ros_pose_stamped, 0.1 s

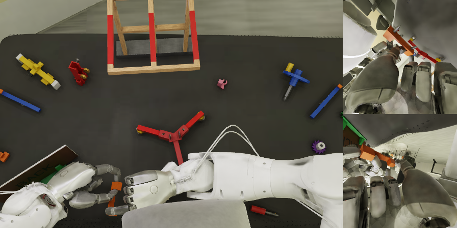R 217 169 121, -24 74 -63, -9 -66 -74, 27, tips -49 -73 197, -46 -106 197, -28 -73 100, -8 -77 94, 10 -85 84. L 277 181 110, -8 -80 -60, 100 -6 -5, 17, tips -46 80 192, -46 106 191, -28 77 99, -7 79 94, 11 85 83. Camera 170 35 1015, 32 1 -95, 2 -100 0
right_pose: {position: {x: 0.2175, y: 0.1692, z: 0.1205}, orientation: {x: -0.902, y: -0.011, z: 0.131, w: 0.410}}
right_gripper: {position: 0.0271}
right_thumb: {thumb_x: -0.0490, thumb_y: -0.0726, thumb_z: 0.1969}
right_index: {index_x: -0.0456, index_y: -0.1059, index_z: 0.1966}
right_middle: {middle_x: -0.0282, middle_y: -0.0732, middle_z: 0.0995}
right_ring: {ring_x: -0.0083, ring_y: -0.0771, ring_z: 0.0940}
right_little: {little_x: 0.0101, little_y: -0.0846, little_z: 0.0840}
left_pose: {position: {x: 0.2774, y: 0.1805, z: 0.1097}, orientation: {x: 0.644, y: 0.619, z: -0.342, w: 0.291}}
left_gripper: {position: 0.0174}
left_thumb: {thumb_x: -0.0461, thumb_y: 0.0799, thumb_z: 0.1916}
left_index: {index_x: -0.0462, index_y: 0.1062, index_z: 0.1906}
left_middle: {middle_x: -0.0281, middle_y: 0.0766, middle_z: 0.0991}
left_ring: {ring_x: -0.0074, ring_y: 0.0790, ring_z: 0.0938}
left_little: {little_x: 0.0111, little_y: 0.0854, little_z: 0.0834}

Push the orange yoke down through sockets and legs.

right_pose: {position: {x: 0.2160, y: 0.1732, z: 0.1184}, orientation: {x: -0.902, y: -0.010, z: 0.131, w: 0.411}}
right_gripper: {position: 0.0299}
right_index: {index_x: -0.0455, index_y: -0.1057, index_z: 0.1966}
right_middle: {middle_x: -0.0283, middle_y: -0.0733, middle_z: 0.0995}
left_pose: {position: {x: 0.2773, y: 0.1807, z: 0.1094}, orientation: {x: 0.644, y: 0.620, z: -0.343, w: 0.290}}
left_gripper: {position: 0.0000}
left_thumb: {thumb_x: -0.0462, thumb_y: 0.0798, thumb_z: 0.1916}
